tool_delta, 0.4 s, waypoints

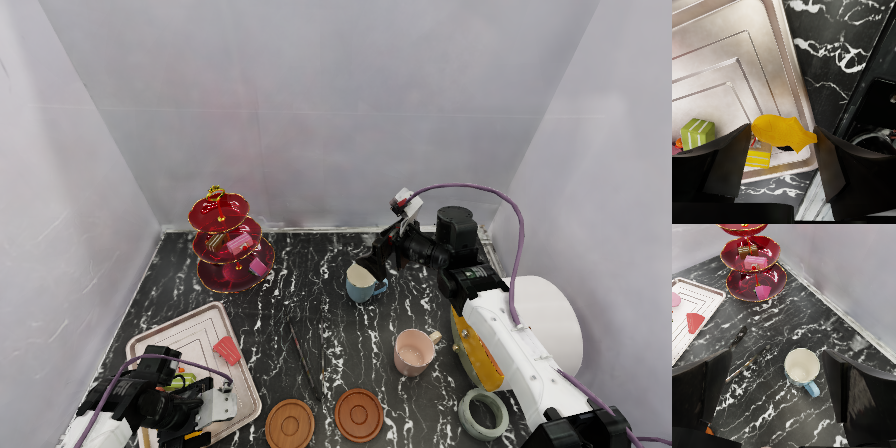R 80 546 475, -77 22 60, 61 1 79, 94. L -298 791 184, 35 93 10, 22 1 -97, 62. Camera 857, 0 71 70, 100 0 0

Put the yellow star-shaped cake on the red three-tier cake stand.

R500500500500500500501 L502501499499501500459
